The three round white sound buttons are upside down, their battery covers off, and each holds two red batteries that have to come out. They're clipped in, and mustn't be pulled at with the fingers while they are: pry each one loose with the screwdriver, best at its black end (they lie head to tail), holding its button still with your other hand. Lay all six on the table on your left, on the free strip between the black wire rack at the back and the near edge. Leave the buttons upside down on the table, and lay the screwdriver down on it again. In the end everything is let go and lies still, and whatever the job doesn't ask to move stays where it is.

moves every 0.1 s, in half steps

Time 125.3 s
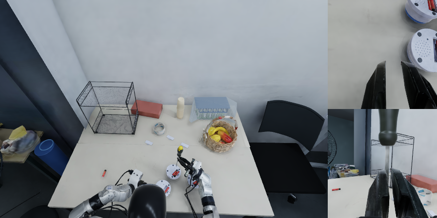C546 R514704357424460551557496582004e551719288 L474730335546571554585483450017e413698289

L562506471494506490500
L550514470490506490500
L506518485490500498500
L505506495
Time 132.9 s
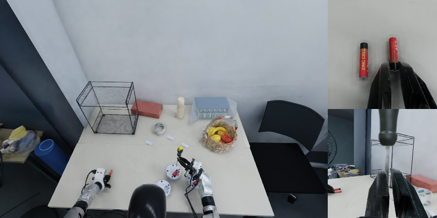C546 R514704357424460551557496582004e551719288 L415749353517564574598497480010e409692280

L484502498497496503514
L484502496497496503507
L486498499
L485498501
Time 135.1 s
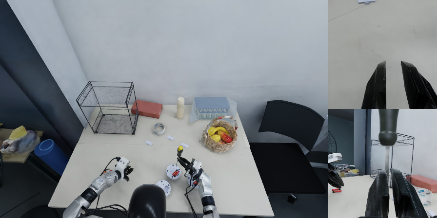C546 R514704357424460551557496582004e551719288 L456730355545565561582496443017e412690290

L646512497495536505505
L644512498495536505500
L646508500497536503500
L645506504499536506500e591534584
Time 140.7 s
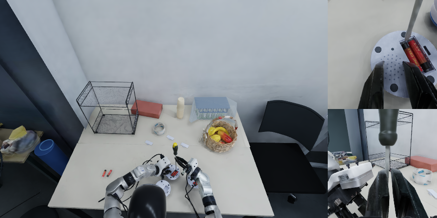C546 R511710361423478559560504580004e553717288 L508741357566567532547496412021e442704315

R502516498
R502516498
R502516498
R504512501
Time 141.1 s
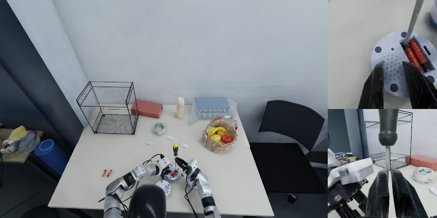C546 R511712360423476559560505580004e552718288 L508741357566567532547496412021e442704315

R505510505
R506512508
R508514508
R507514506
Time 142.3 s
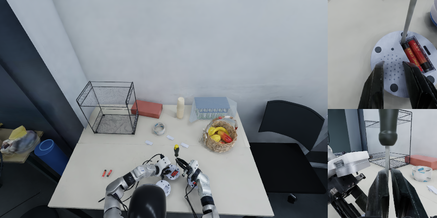C546 R512715361423476559559505580004e551719289 L508741357566567532547496412021e442704315

R507510506491502504497
R513512513483502511497
R518512520476502517497
R525516526468504523497
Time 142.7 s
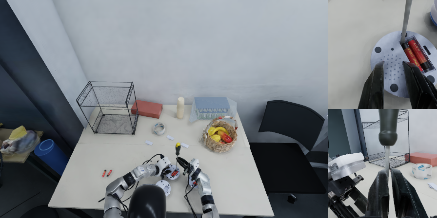C546 R514715363425476561559514579004e550719290 L508741357566567532547496412021e442704315

R527518527465504527497
R529520527463504528497
R529522527465502529497
R525522526465502527497
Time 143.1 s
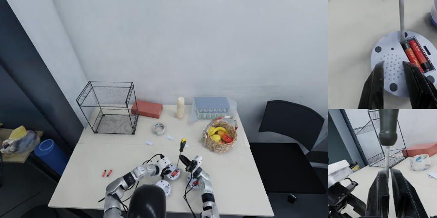C546 R518717368429477567557538573004e550718292 L508741357566567532547496412021e442704315

R525522524465504527497
R517514514476504517497
R511510507488502509497
R506504501
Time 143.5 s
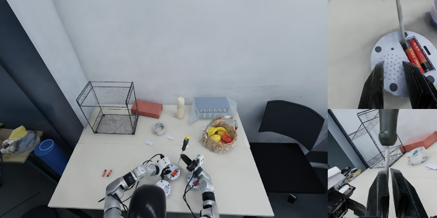C546 R520719370432479570554551567004e550717294 L508741357566567532547496412021e442704315

R504504501
R495494495510500492497
R489486487523498481497
R480474479533498471497
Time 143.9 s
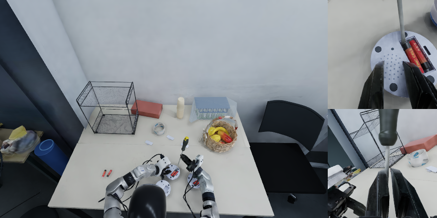C546 R519718369431477569556544571004e550717293 L508741357566567532547496412021e442704315

R475466476536496467497
R475454474536498469497
R475446474538498470497
R476456460533496481497
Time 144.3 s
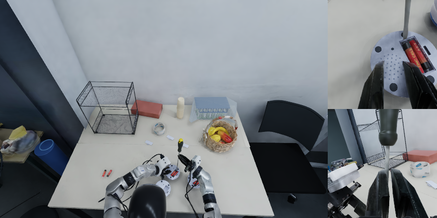C546 R515711364426477563560519578004e552717290 L508741357566567532547496412021e442704315

R479470448528496492497
R486482462517498498497
R489480467516500500497
R491484467516500500497
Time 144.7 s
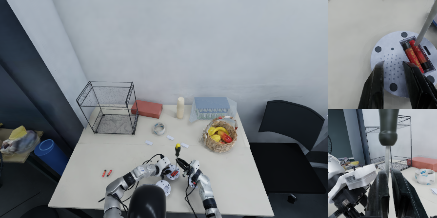C546 R512710357424473559559510580004e554718285 L508741357566567532547496412021e442704315

R492486463516500500497
R493486478512500501497
R492488482508500500497
R491494484
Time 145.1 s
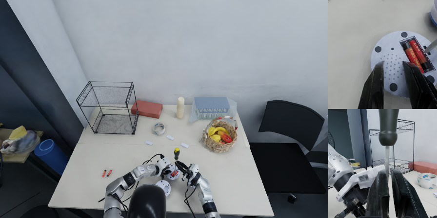C546 R511708353424470558559506581004e554719282 L508741357566567532547496412021e442704315

R492496482
R491496484
R491498484
R489498483
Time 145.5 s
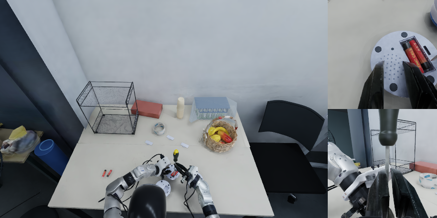C546 R510708350424470558559506580004e554720279 L508741357566567532547496412021e442704315

R491498486
R494498490
R497498495
hold
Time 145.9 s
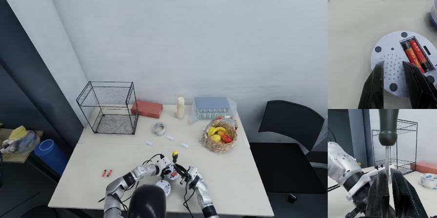C546 R509708349424470557559505581004e554720278 L508741357566567532547496412021e442704315

hold
hold
hold
hold
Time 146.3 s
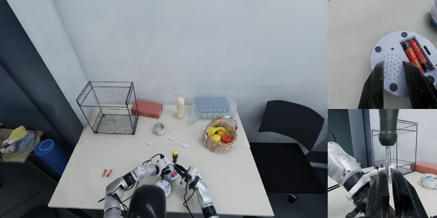C546 R509708349424469557559505581004e554720278 L508741357566567532547496412021e442704315

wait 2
R501506506498502502497
R502512511493504503497
R504518511493502503497
R504518509
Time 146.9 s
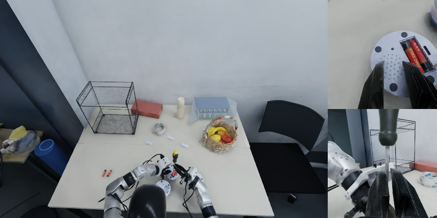C546 R509710350425470559560507580004e553720278 L508741357566567532547496412021e442704315

R503518503
R502514500
R500510498
R499510496
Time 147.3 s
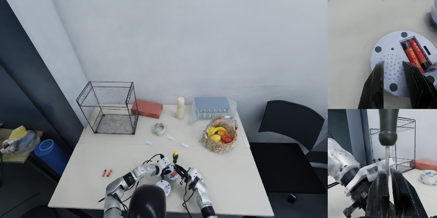C546 R509712350425470559560508580004e553721278 L508741357566567532547496412021e442704315

R497508495
R495506495
R493506494
R492508492
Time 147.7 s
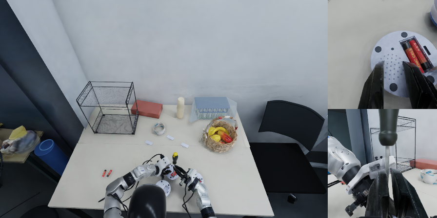C546 R509713349425470559560508580004e552721278 L508741357566567532547496412021e442704315

R495510495
R497512495
R497514497
R498514498500500498497
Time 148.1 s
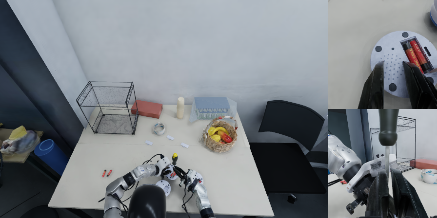C546 R508714348425469559560507580004e552722277 L508741357567567532547496412021e442704315

R498512498
R498508498
R497506497503498497497
R497504497503498495497
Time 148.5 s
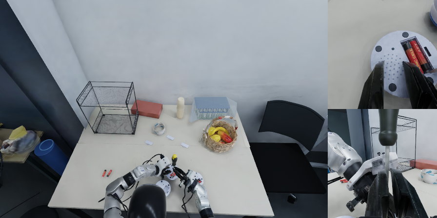C546 R508714348425469558560505580004e551722277 L508741357567567532547496412021e442704315

R490506490511498488497
R485506484517500481497
R478508479524500477497
R477508476526500475497
